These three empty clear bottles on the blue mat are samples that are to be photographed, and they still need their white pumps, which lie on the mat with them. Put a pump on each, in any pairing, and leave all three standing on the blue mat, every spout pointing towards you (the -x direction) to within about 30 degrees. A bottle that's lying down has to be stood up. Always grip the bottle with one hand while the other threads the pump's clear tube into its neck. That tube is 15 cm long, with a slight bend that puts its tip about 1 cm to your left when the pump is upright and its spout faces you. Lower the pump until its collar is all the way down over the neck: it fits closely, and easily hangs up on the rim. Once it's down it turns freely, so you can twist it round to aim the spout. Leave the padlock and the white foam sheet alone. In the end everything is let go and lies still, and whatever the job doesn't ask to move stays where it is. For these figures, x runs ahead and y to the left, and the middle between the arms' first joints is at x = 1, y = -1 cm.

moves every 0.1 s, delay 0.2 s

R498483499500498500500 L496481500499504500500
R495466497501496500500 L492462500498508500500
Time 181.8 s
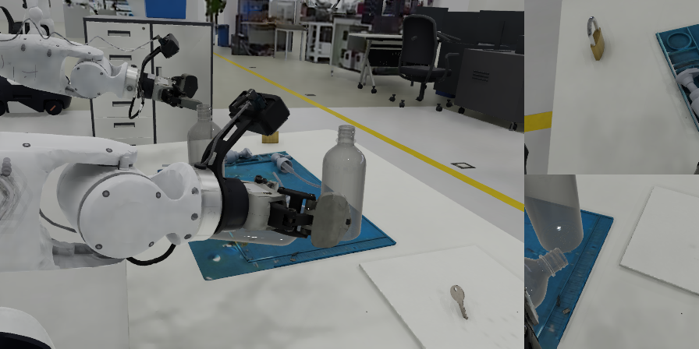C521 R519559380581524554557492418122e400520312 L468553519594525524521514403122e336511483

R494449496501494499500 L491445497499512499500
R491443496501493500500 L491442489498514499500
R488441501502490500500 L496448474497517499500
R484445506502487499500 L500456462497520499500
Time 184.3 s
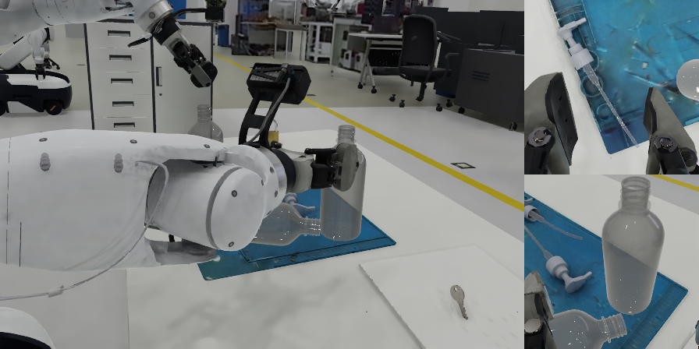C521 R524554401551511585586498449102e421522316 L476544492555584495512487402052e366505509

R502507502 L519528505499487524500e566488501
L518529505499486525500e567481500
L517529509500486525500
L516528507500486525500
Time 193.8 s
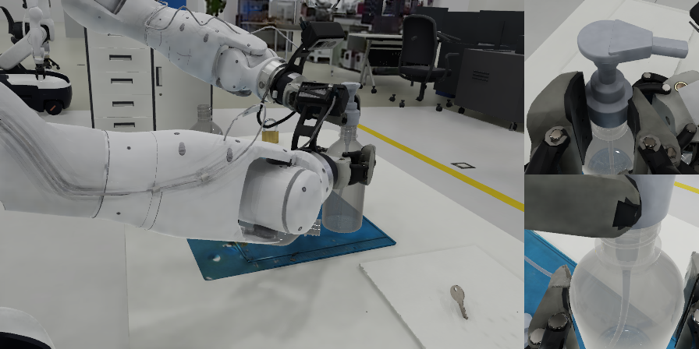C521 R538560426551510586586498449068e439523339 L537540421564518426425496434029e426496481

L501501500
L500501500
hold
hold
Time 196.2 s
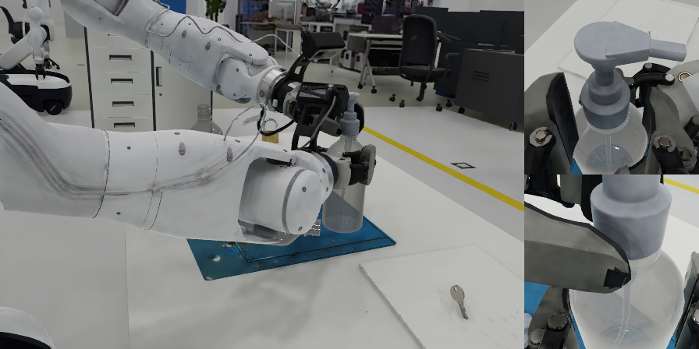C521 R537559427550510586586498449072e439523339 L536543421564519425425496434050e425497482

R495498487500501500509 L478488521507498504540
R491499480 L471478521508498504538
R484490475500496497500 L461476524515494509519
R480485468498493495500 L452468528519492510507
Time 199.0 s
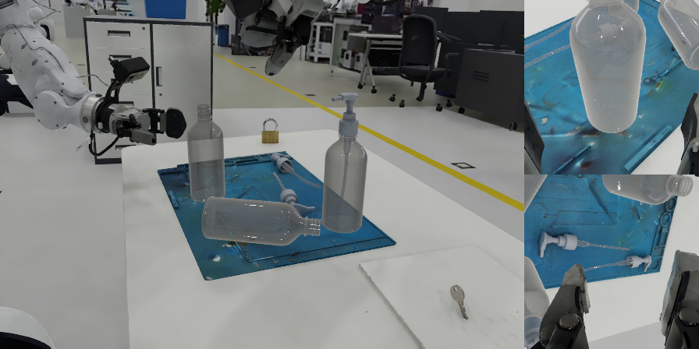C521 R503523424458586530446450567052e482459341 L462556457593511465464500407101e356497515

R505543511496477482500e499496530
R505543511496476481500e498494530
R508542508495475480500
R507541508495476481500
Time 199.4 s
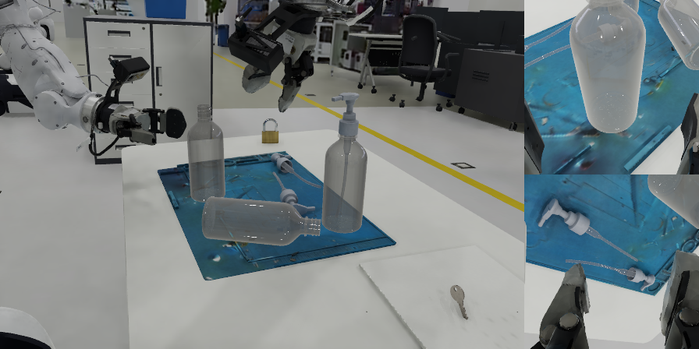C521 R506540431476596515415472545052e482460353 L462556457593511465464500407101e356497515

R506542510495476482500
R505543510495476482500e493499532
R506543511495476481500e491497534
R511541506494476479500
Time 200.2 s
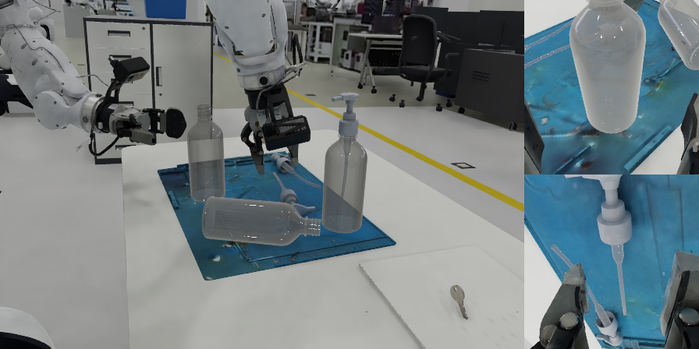C521 R511570441522597505404523484052e475459376 L462556457593511464464500407101e356497515

R503500498
hold
hold
hold
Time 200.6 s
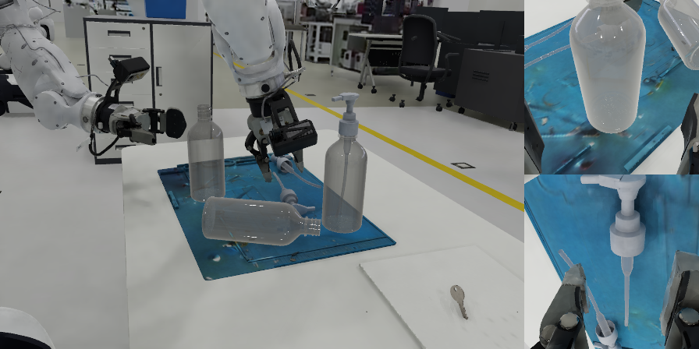C521 R512571440524597504405525483052e474460379 L462556457593511464464500407101e356497515

R502508500 L508501497
R504515500 L516502494
R505524500 L525502491
R506527500e489521515 L529502489
R505523499e488517515 L531502488
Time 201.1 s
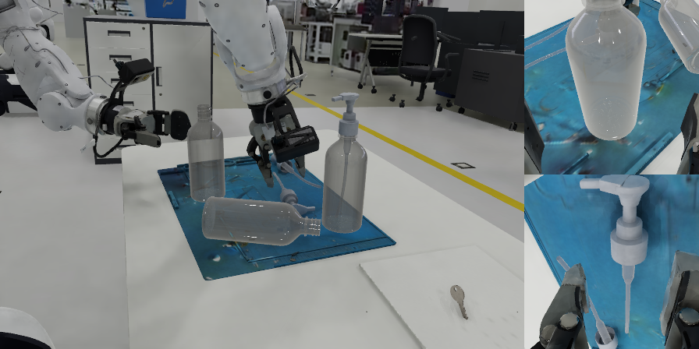C521 R513576441525597504405525482052e472463382 L466558455593512465464500407101e359500513

R506517498 L531502489
R505509498 L525501491
R500504500 L519500493
R500500500500500501460e496497507 L510501496500501500460
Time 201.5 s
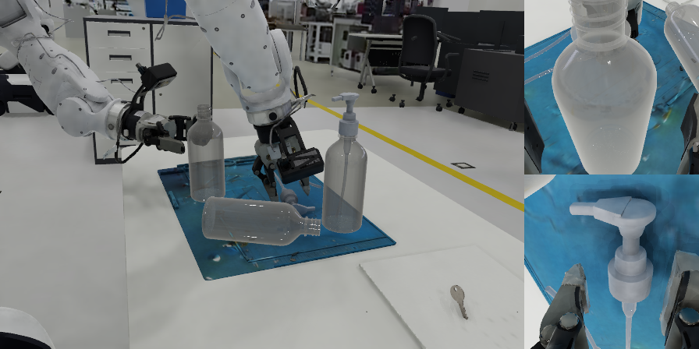C521 R515583441525597504405525482052e469469386 L477558450593511465465500407101e365505510

R499501500500500501460e496497507 L504501499500501500460
R504499498499499499461 L501501500501500500460
R501499499500500500472 L500501500500500500460
R499500501501501500472 L500501500500500500460
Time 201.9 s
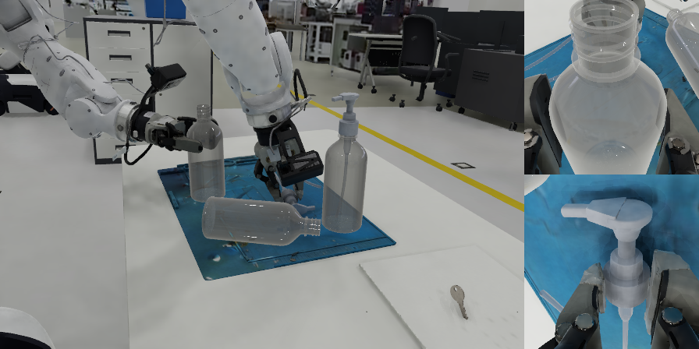C521 R515583440524597504405525482029e468469387 L480558450593511464464500407068e367507508

R499500501500500500472 L500501500500500500460
L500501500500500500460
hold
hold
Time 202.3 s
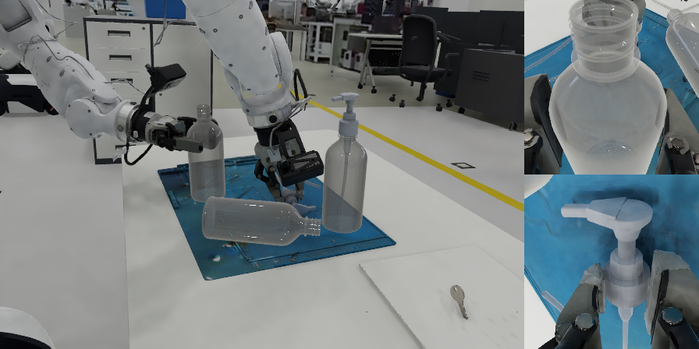C521 R514583441524597504405525482029e468469387 L480558450593511464464500407068e367507508

hold
hold
R497484500500502501490 L494494500499497500490
R494468499500503503490 L487487500499494500490
R492460499501510509490 L484492500498494500490
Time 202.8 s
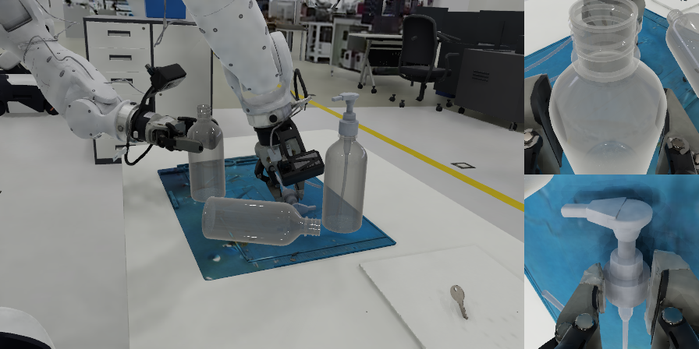C521 R513582440523597503404524483029e469466386 L480558450593511466466500406068e366507508

R488461499501517515490 L486502502498494500490
R486463501501521518490 L492507503499496500490
R486464502501523520490 L497507500
R486465501501524520490 L500504501
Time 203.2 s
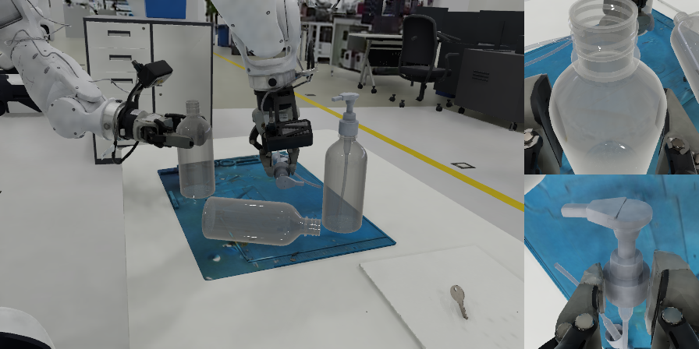C521 R509566439505600500400505505029e472457383 L475557450596510473473498404068e363507508

R486465501502524519490
R485465501502524520490
R485465501501523520490
R485465501501523520490
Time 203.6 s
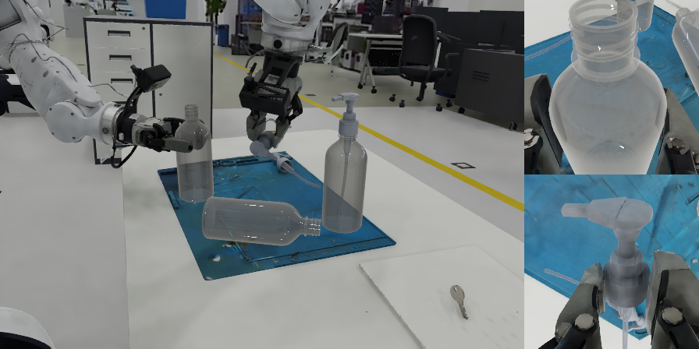C521 R502552439475597504411475538029e475456377 L475559450596510473473498404068e362507507

R484465501501524520490
R485465500501524520490
R482465500501523521490
R481465500501523521490
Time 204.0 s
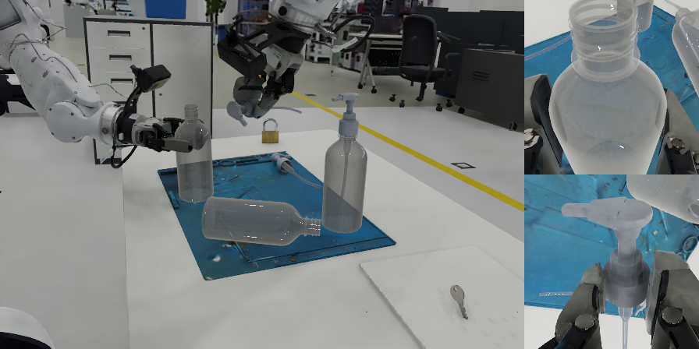C521 R496538439452586518441453565029e478454369 L475559450596510473473498404068e362507507

R482465500501523520490
R481465500500522520490
R481464500501522521490
R481464501501522521490
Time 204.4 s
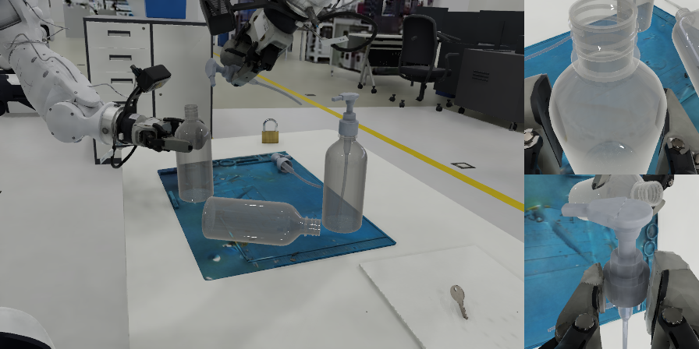C521 R489525438438569538483441579029e481450355 L475559450596510473473498404068e362507507

R481465500500522521490
R481467503500520522490
R482470504500518523490
R483474507499517524490
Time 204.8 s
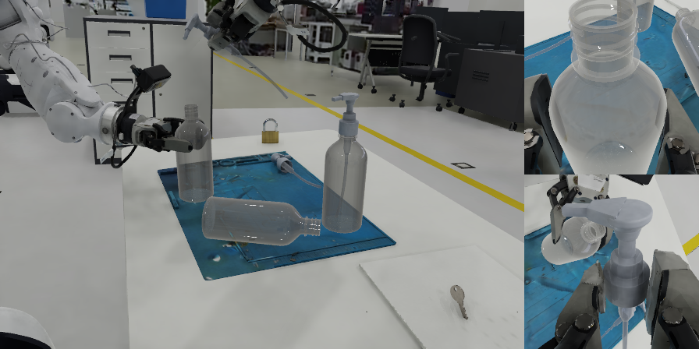C521 R483511439436549560528442577028e481449340 L475559450596510473473498404068e362507507

R484477508499516525490
R485480511499513526490
R486483513499512527490
R487486515499511528490
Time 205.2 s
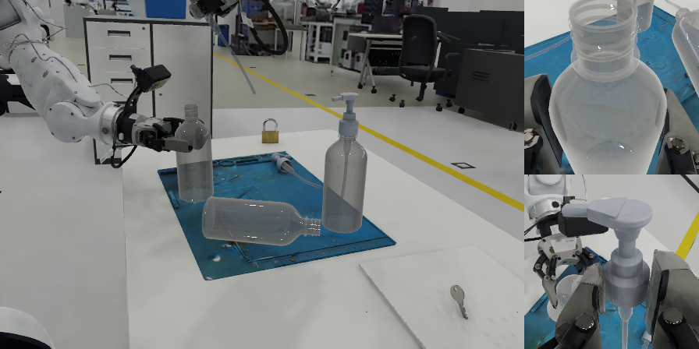C521 R477501442439527575564461566028e480452331 L475559450596510473473498404068e362507507

R488487515500509529490
R491497514500506524490
R492506512499505520490
R496514506499503511490
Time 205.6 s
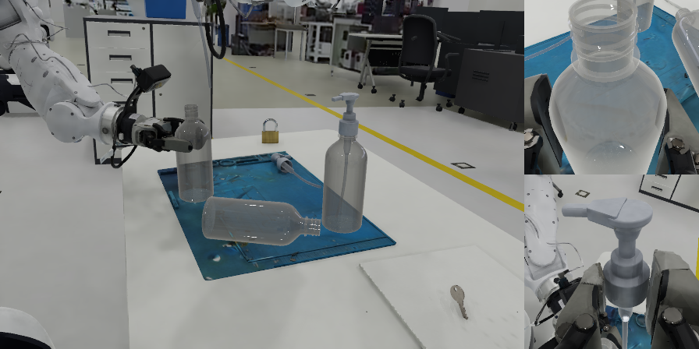C521 R473495448444506583582487556028e480455330 L475559450596510473473498404068e362507507

R498519501500500503490
R501512501
R501505501
hold
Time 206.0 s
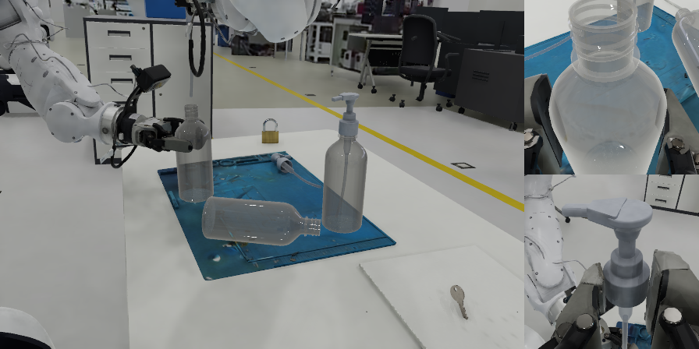C521 R471500450446499584584498554028e481460332 L475559450596510473473498404068e362507507

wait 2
R500503500
R500506500
R499515501
R498523502
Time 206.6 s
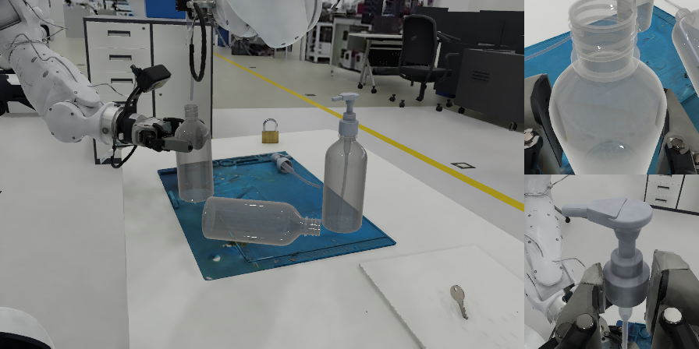C521 R471501450446499584584498554028e481462334 L475559450596510473473498404068e362507507

R497535504
R497543505
R498551503
R499556502
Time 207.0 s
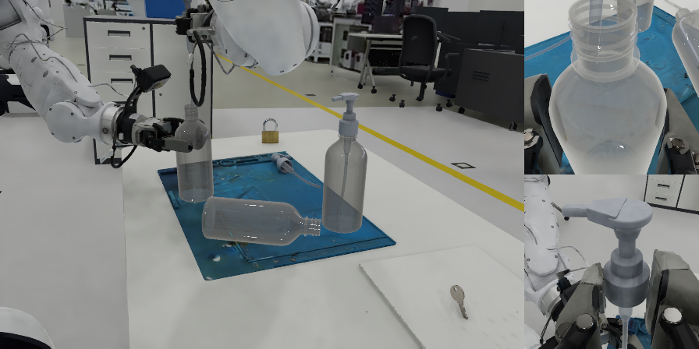C521 R470514452446499584584498554028e481468338 L475559450596510473473498404068e362507507

R500554500
R501550500
R502534499
R501523499
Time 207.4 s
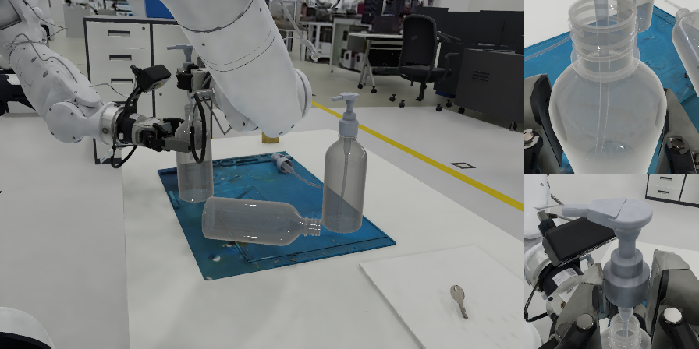C521 R470534453446498584584498554028e479480345 L475559450596510473473498404068e362507507

R502510500
R500504500
hold
hold
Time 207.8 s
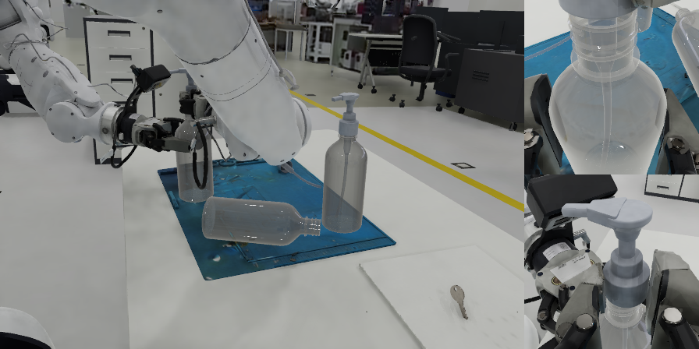C521 R470540453446499584584498554028e477484348 L475559450596510473473498404068e362507507

hold
R499500499
R498500499499500499490
R499501500
R500501500
R500502501
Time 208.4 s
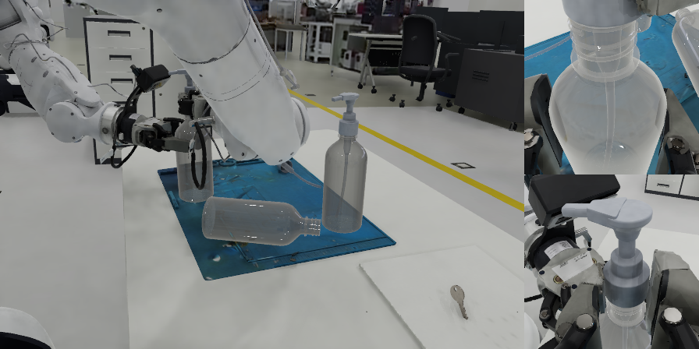C521 R469540452446500584584498554028e477484348 L475559450596510473473498404068e362507507

R499503501
R499503500
R499503498
R501502499
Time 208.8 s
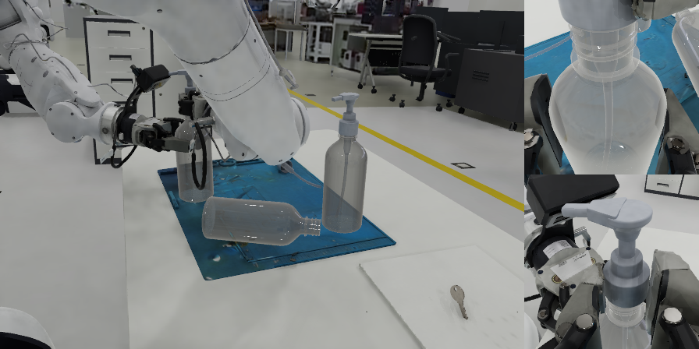C521 R469540452446500584584498554028e477484348 L475559450596510473473498404068e362507507

R502502500
R501502500
R500503500
R499502500
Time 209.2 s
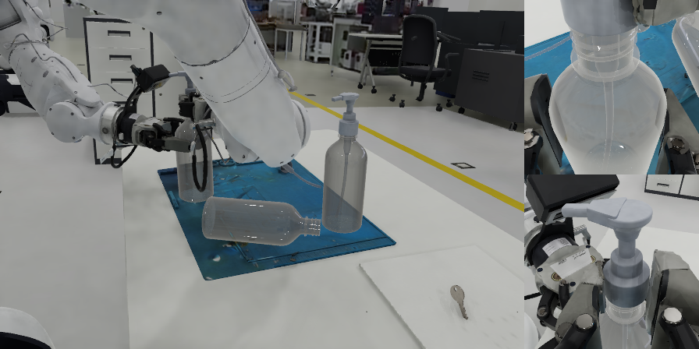C521 R470541452446500584584498554028e477485348 L475558450596510473473498404068e362507507

hold
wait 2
R500505500
R500509500
R500510500
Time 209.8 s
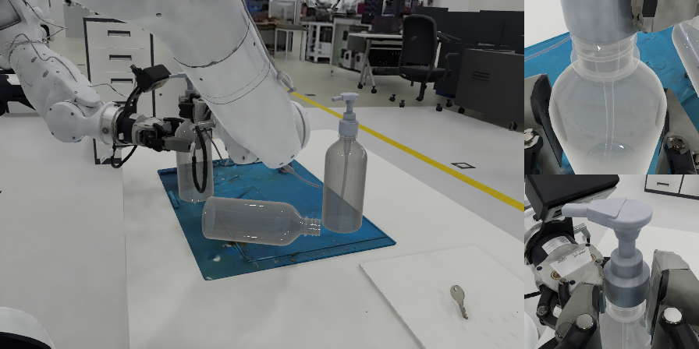C521 R470542452446500584584498554028e476485349 L475558450596510473473498404068e362507507

R500508500
R500505499
R500504499
R500504499499500500524
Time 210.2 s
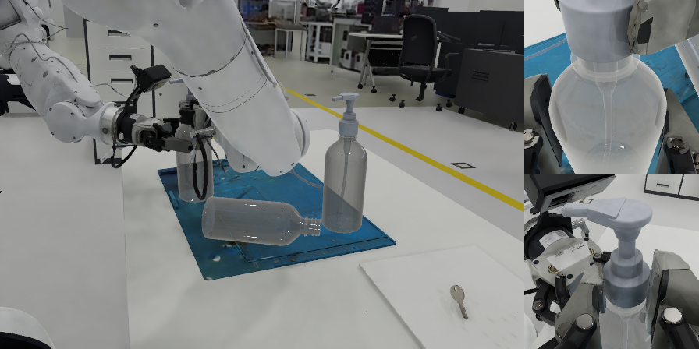C521 R470544453446499584584498554028e476487350 L475559450596510473473498404068e362507507

R499504499499500500524
R499504499499500500520
hold
hold
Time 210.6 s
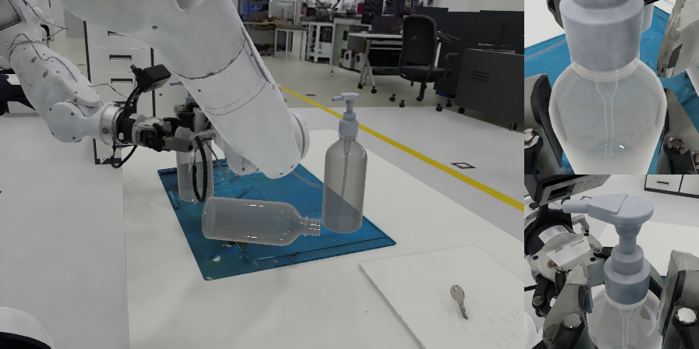C521 R470545452446500584584498554051e475487350 L475558450596510473473498404068e362507507

hold
R506499488 L500500500500500500534
R513499477499501501500 L500500500500500500534
R520501470494507505540 L488499503500500500529
